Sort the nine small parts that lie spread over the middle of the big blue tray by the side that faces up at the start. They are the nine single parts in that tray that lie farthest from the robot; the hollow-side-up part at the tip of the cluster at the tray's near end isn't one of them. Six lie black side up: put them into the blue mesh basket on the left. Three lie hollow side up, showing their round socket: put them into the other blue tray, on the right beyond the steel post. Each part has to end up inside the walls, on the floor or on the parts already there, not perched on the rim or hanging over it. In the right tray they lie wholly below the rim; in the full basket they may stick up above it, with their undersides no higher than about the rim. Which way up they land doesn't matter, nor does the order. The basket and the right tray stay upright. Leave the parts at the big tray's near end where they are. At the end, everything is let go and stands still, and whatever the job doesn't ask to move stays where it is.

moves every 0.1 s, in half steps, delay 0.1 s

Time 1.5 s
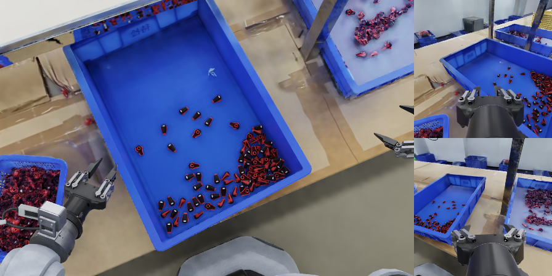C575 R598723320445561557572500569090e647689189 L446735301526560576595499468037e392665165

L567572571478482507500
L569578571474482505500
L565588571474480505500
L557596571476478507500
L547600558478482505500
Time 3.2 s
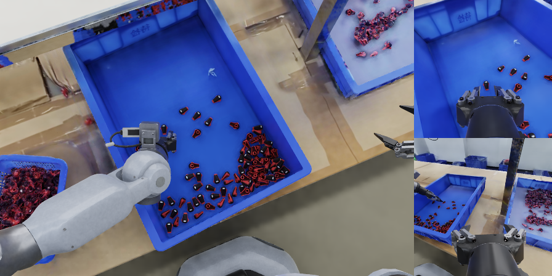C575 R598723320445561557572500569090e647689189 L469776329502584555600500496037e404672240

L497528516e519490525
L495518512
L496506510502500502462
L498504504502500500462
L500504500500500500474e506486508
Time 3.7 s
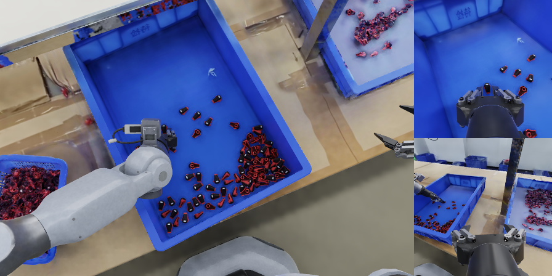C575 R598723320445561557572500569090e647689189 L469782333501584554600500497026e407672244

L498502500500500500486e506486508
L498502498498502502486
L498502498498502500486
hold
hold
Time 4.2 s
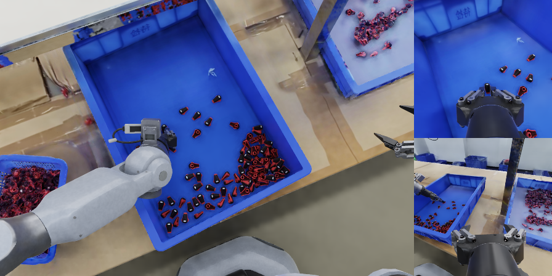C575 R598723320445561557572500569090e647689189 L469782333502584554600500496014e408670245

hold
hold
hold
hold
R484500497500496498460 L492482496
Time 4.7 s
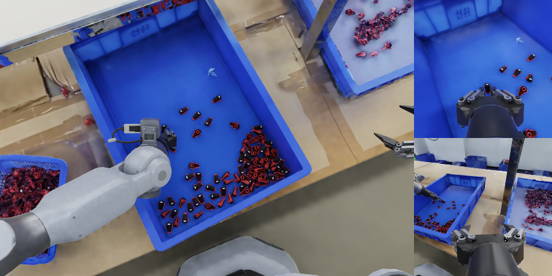C575 R598723320445561557572500569090e647688189 L469782333502584554600500496014e407669244

R468502492500494498460 L484462491
R434506491500484494460e519454519 L471422487500512502490
R410510490498478492477e530438535 L463394482498524502490
R392518489497468488489 L445376481496534502490
R386522493499462488500 L439378473494540502490
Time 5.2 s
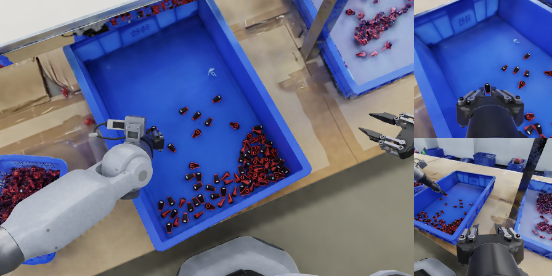C575 R584724319441563550563497577040e651681196 L462768328508586550599500484014e401659234

R384528498499458486500 L423382470496532502490
R386532503499456484500e533446648 L420390464498526502490e482414407
R387536509499452482500e522442669 L410404458500520502490e489424403
R393540511497450482500 L398416453500516504490
R397542517499450482500 L392442447500516502490
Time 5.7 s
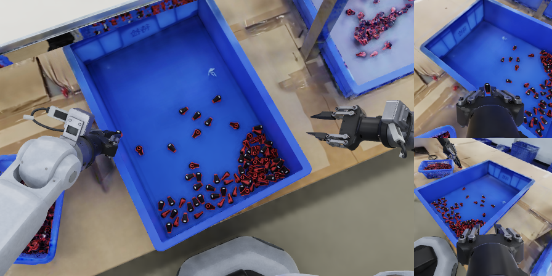C575 R555731319436572525528492596038e658671231 L443743317520589541591500458014e395641211

R399546519499450482500 L388456447500520502490e494474412
R401552519497452482500 L383484442498522504490e499478430
R403554521499452482500 L379502444500522504490
R405558523499452482500 L385534442498522502490
R407562524497454482500 L389552445498522502490
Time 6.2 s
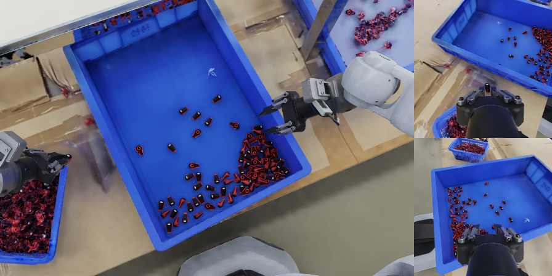C575 R529743323443582496481492598038e643666276 L416739301526590534580500439014e393637192

R411568526499458484500 L404576451498520504490
R415572528499462486500 L414596456498516502490
R421576524499466486500 L442596465496514500490
R423580524499470486500 L455588476498510502490
R437574519498480490500 L479564489500506502490
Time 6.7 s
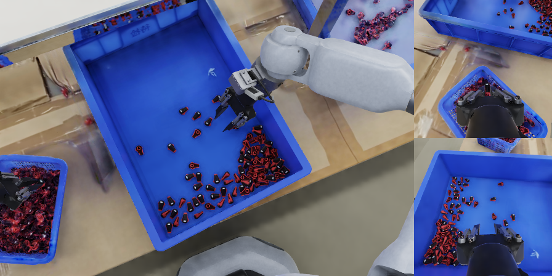C575 R508758328458588478448497586038e614666304 L396757291530591529570500428014e391643193

R451566518500488494500 L488548493
R471550513 L496530500
R480538507 L498520504
R492520506e482496505 L500508506
R498508502e490490504 L502500506
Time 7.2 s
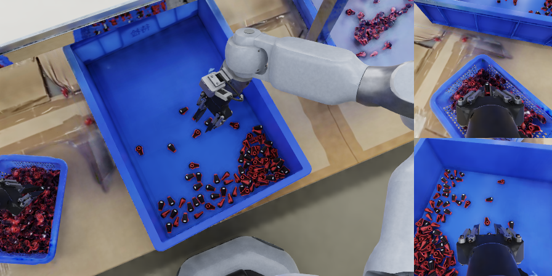C575 R496772331465590474439499579038e595672312 L393769288530591528568500427014e390647197

L504498504
L504498504
L504498502
hold
hold
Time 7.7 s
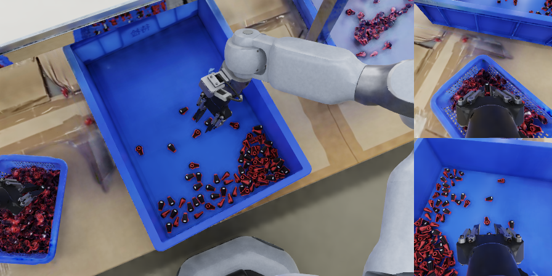C575 R496773331465590474439500579038e594671312 L393769289530591528568500426014e390647197

hold
R496516498 L502500502500500500514
R492532496500502500500 L502498500500500500513
R492540490 L506478502500500500521
R493536488 L508456504500500500513
R494526492e484496503 L531422516500500500508
R496522494e484490505 L555402523
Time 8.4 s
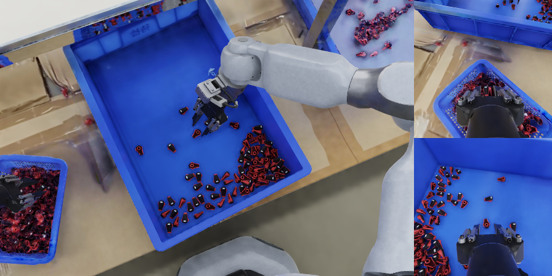C575 R493780329464590474440499580038e592674313 L395763290530591528568500426034e391645196

R502512500500502498462 L576404534
R502504500500502500462 L586420538
R502502500500500500473 L571450529
R502500500500500500484 L551472520e504492508
R502500500500500500484e494486502 L524490509e500502502
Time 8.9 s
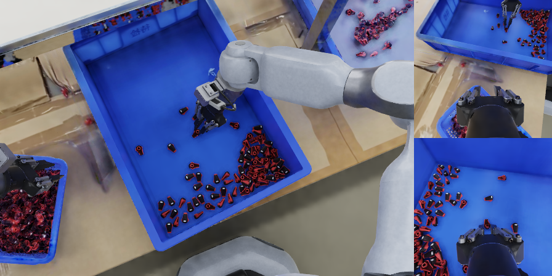C575 R493782329464590474440499580016e590673313 L411745297530591528567500426036e393638194

R504502500500500498484e494486502 L510498504
R502500500
hold
hold
hold
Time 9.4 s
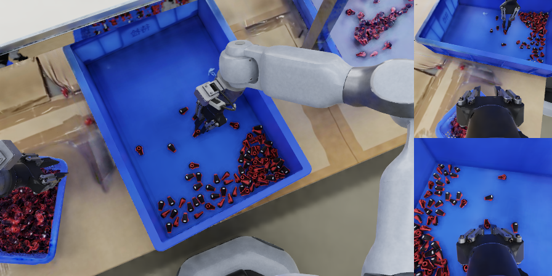C575 R493782329465590475440500580016e590671313 L414744298530591528567500426036e393638195

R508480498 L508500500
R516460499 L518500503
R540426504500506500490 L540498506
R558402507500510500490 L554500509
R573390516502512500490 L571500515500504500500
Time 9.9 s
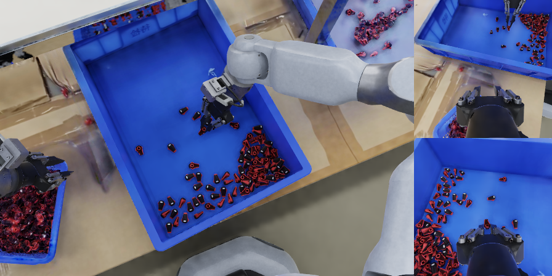C575 R499772329465590475442500582012e596665311 L418744299530591528568501427036e393637196

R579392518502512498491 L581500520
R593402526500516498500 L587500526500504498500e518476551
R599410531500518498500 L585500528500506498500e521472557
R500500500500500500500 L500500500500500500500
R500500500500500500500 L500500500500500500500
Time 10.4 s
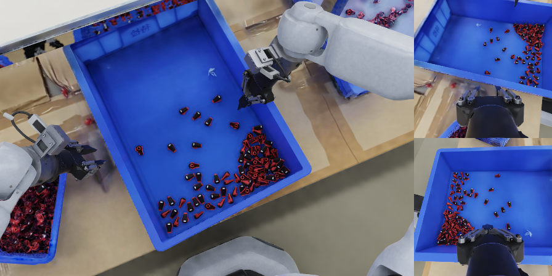C575 R518749335464591480453500588000e616655302 L436744304531591528566500425036e396633205

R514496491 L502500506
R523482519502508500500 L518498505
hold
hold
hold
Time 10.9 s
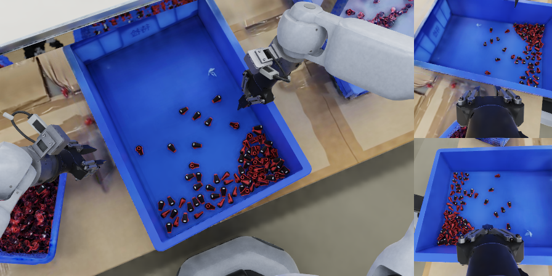C575 R519749335464591479453501588000e616655302 L436744305531591528566501425036e396633204

hold
R487508487500508502537 L492500490500498498500
R471516475500514504537 L483500479502496498500
R456536452498530510530 L466494460506488496500
R447548445497546514511 L456488450508482494500e487512403
R451562438495550514500 L449486435510476490500e488528375
R447562439495548514500 L447482431512472491500
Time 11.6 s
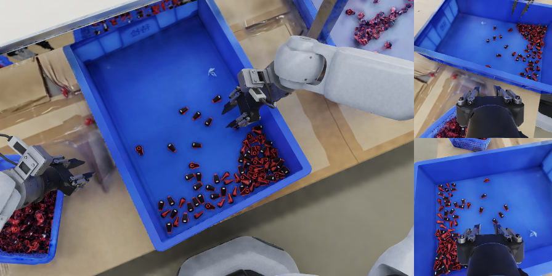C575 R509757329453588492480498598036e620661300 L428743296531589535574501432036e393638190

R448566447496540510500e494536506 L453488438510476490500
R450568456496530508500e473524519 L466488452508482492500
R461556472498514504500 L475490469506490494500e508568424
R475546479 L487490481506494496500e508554450
R484522495e475494515 L490492492
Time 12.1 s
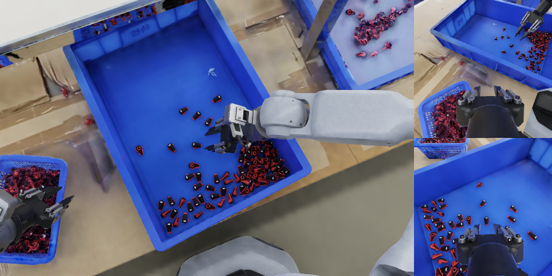C575 R498772320446584505507499600036e619669302 L418741283529584545584500446036e392655162

R496508500e486486509 L502496500
R502500504 L500496502
hold
hold
hold
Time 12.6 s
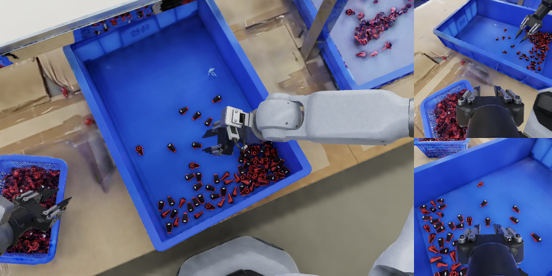C575 R497774319446584505508499600036e615668304 L417741282529584546584501446036e393658159

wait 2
R490514506
R482530507500498500500
R482538503
R486536503e459490520
R488526501e463482518
R494518506
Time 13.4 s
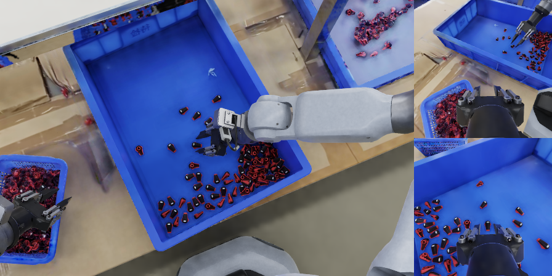C575 R492780320446584504507500600036e609669307 L417740282529584546584501446036e393658159

R498510502500498500463
R500506500498498500463
R502504498498500500475e492488504
R500502498500500500487e492488504
R502504498500500498487
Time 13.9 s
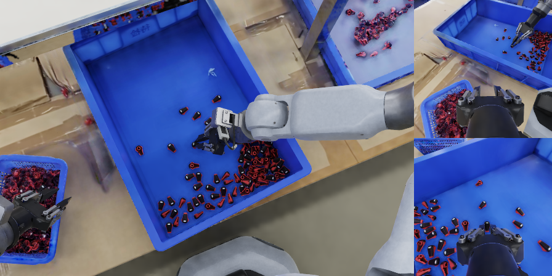C575 R491781321445584503506500600014e606667308 L417740282529584546584501446036e393658159

R502504498500500500487
hold
R502502498
R504502498
R504502498
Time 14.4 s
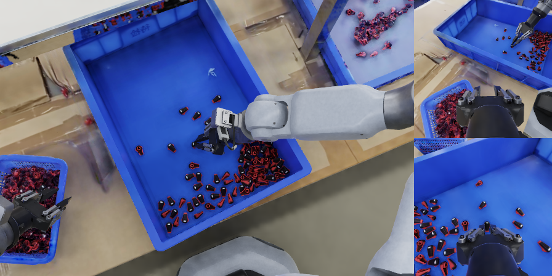C575 R491782321445584504506500600014e606667308 L417740282529584546584501446036e393658159

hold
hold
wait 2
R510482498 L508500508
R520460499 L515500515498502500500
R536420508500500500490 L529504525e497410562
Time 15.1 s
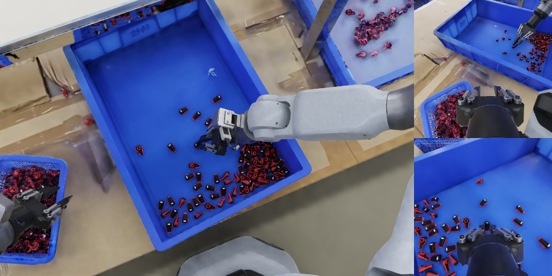C575 R494780320446584503506500600014e608665307 L419740283529583547584501446036e393656162

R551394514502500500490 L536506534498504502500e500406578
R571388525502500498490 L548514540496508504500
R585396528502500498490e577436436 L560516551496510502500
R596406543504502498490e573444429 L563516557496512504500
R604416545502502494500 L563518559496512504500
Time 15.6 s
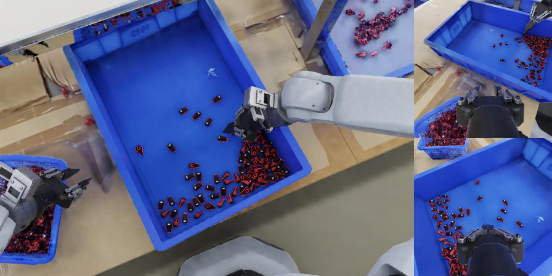C575 R513758324449586502507501600001e625653295 L430741295531584544582501442036e393637181

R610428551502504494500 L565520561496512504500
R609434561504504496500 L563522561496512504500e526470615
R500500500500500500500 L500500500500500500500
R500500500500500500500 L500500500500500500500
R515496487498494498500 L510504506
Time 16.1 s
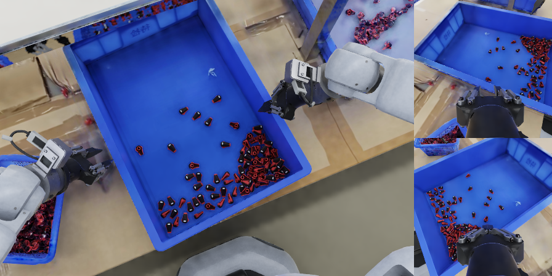C575 R531747333453588505511500599000e637650283 L440743305532586541577502436036e396630201

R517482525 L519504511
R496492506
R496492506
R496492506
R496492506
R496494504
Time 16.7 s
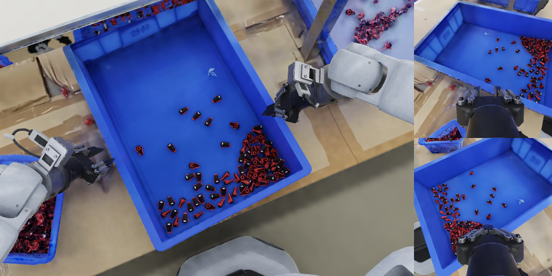C575 R534747330454589502508502600000e638650282 L441744306532586540577501436036e396630202

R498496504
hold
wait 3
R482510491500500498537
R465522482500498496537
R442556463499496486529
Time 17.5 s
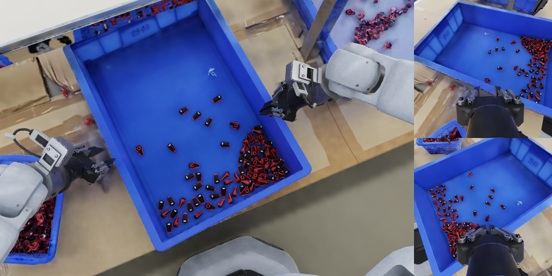C575 R531748331454589504508500600016e635649284 L441744306532586540577501436036e397630202

R430584457499496478510e392462589
R432596449499494480500e380468588
R448598457499494484500
R467578468498498490500
R477552483
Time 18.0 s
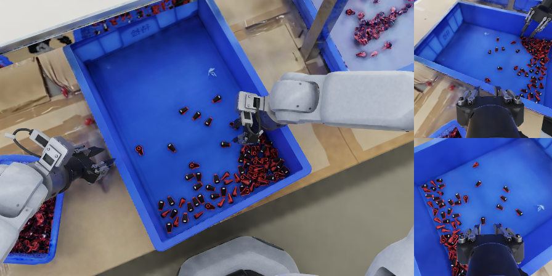C575 R516765323466594504506498600035e614645301 L441744306532586540577501436036e397630202

R488524491e463486514
R496510494e474478507
R504502502
R504504500
hold
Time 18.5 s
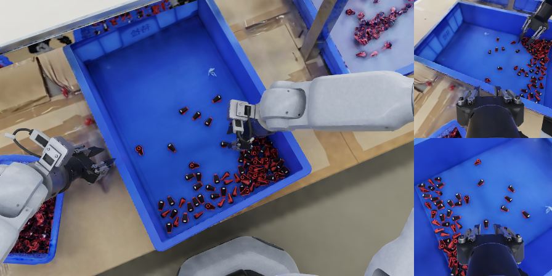C575 R513772321467594503506498600035e607644304 L441744306532586540577501436036e397630202

hold
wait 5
R496516502500498500500
R492532504
R492540502
R492538504500498500500e455496516
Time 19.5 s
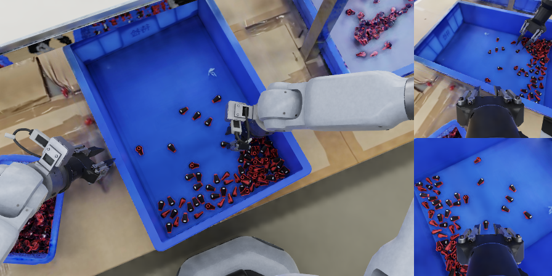C575 R512776321467594503505499600035e604646306 L441744306532586540577501436036e397630202

R492528502e455486512
R500520504
R500510504500500500464
R500506500500500500464
R502502500500500500475e488490501
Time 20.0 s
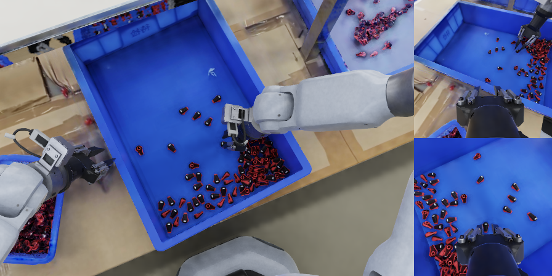C575 R511781322467594503504499600019e597645308 L441744306532586540577501436036e397630202

R502502498500500500488e488488501
R502502498500500498488
R502502498500500498488
hold
hold
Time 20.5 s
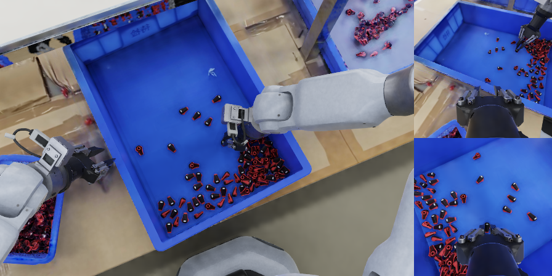C575 R511781322467594503504499600013e596644308 L441744306532586540577501436036e397630202

hold
R500500498500500500515
R500500498500500500515
R500500498498500500512
hold
hold
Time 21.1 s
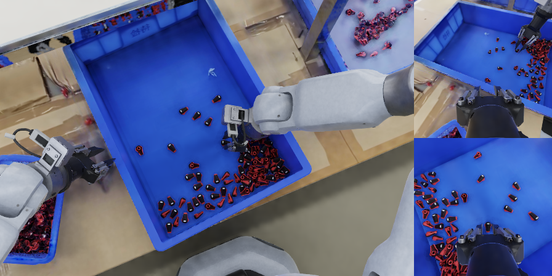C575 R511781321467594502504499600026e596644309 L441744306532586540577501436036e397630202

hold
hold
R504504502
R506508500
R506508500
R504506498e494498502
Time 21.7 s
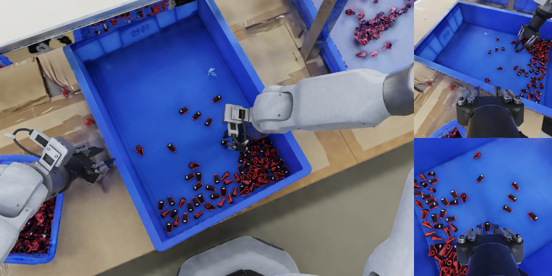C575 R511782322467594502504499600026e596644309 L441744306532586540577501436036e397630202

hold
hold
hold
hold
R500498502500500500473
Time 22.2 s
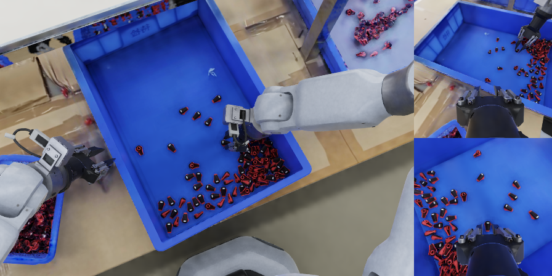C575 R512782322467594502504499600026e595644309 L441744306532586540577501436036e397630202

R500500500500500500473
R500500500500500500483
R500500500500500498485
R500500500500500498485
R500500502500500500485
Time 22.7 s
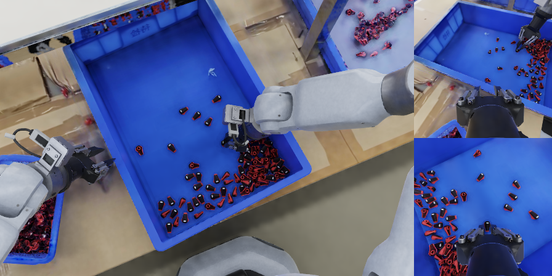C575 R512782321468595502504499600016e595644309 L441744306532586540577501436036e397630202

hold
hold
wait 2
R508478500 L506500506
R514454499 L513500513
R532416502 L525504523500504500500
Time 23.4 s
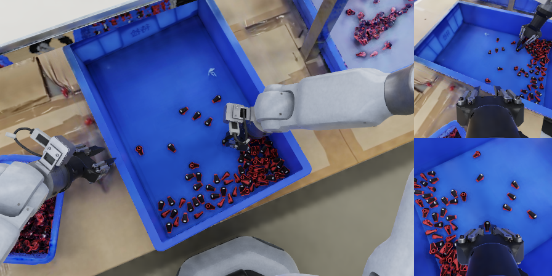C575 R512781322468595502504500600016e596643308 L441744306532586540577501436036e397630203

R548392502 L533506532498506502500
R563382517502502500490e569418429 L544514544498506502500e527488573
R575386522e566422421 L550518550498508502500
R593396532500504498490 L552528553498510504500
R602406539 L551530555498510504500
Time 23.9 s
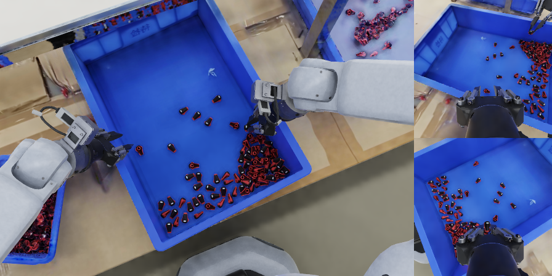C575 R528753325468595502505500600016e613625292 L452747316533587537573501432036e403629220

R610422551 L553536555496512502500
R615432560502506500490e545472432 L553538555496512502500
R621448566502508498490e533480448 L549542554498510504500
R627460570502506498490 L550544550498510502500
R627478574 L548548548496510502500
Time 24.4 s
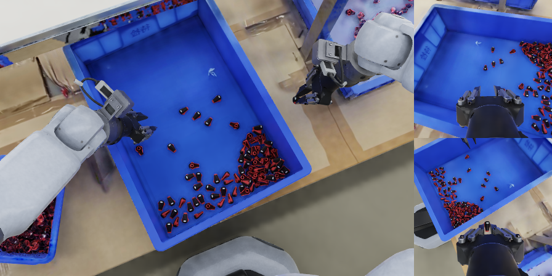C575 R556736338469595502507500600016e626619276 L466756330534589531566501425036e413634240

R628490578502506498490 L546550548498510502500
R626506580500508498490 L540548544498508502500
R624518582500506498490e513542525 L532546536498506502500
R620540584500506496490e506556538 L525538527
R610550585500506498490 L521534521e509542520
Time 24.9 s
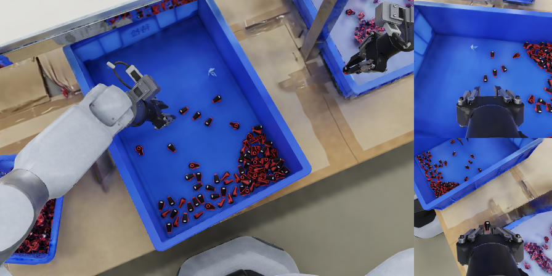C575 R587736356470595503510500600016e630626278 L476768340535590527561500420036e422643255

R596572583 L513526515e500536510
R586588584500506498490 L510520510
R559608573500506498490 L504510506
R535616568 L500504502
R508616548
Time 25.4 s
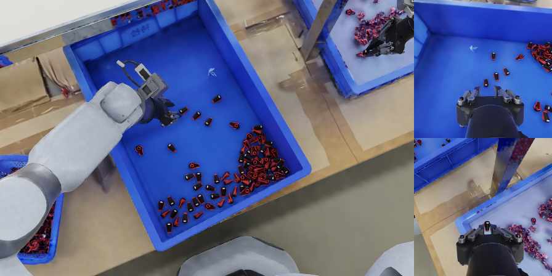C575 R606757376470595504513500599016e623643294 L480773343535590527560500420036e424649258

R490608538
R479582523
R481560513500500498490 Le490510496
R483534511 Le490510496
R484526505
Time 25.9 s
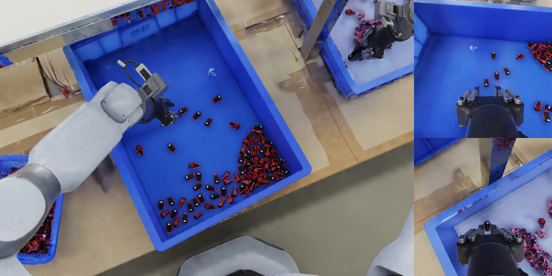C575 R603778383471596504514500599016e613660305 L479773343535590527560501420036e424650258

R490512504
R494506502
R496500502
R496502502
R496502500
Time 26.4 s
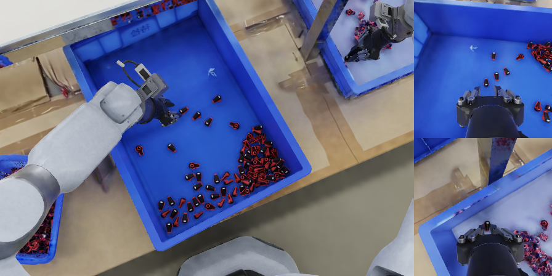C575 R602780383471596504514500599016e611662305 L479773343535590527560500420036e423650257

R496500500
R496500500
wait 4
R498500500500500500514 L504516504
R498500500500500500513 L508534508
R504478498500502500520 L514540509
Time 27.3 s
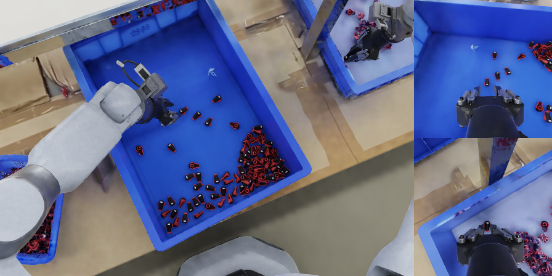C575 R602780383471596504514500599016e611662306 L479774343535590527561501421036e423651257

R512458497500502498512 L514536509
R517420489500500498507 L510526510
R513394477 L510520506e500528504
R492386468 L506512504500500500463e496522500
R472398455 L504504502500498498463
